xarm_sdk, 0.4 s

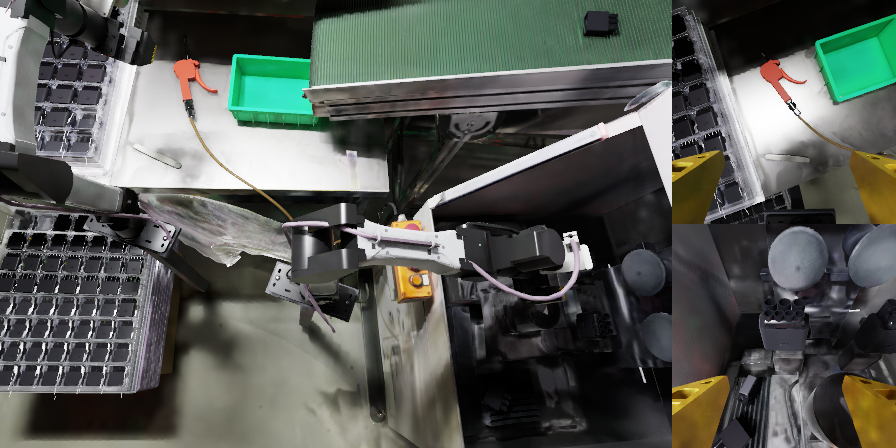R 157 -651 248, 34 -82 -46, -92 -38 0, 83. L 275 269 309, 49 -1 -87, -2 -100 1, 94. Camera -161 -247 956, 34 2 -94, 32 -94 10
right.set_servo_cartesian([156.9, -651.2, 248.0, -179.9, -62.4, -67.8])
right.set_gripper_position(754)
left.set_servo_cartesian([275.1, 269.0, 308.8, 179.6, -29.6, -0.9])
left.set_gripper_position(850)

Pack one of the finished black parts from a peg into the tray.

right.set_servo_cartesian([162.7, -658.2, 258.3, -179.3, -63.5, -69.3])
right.set_gripper_position(747)
left.set_servo_cartesian([275.1, 269.0, 308.9, 179.6, -29.6, -0.9])
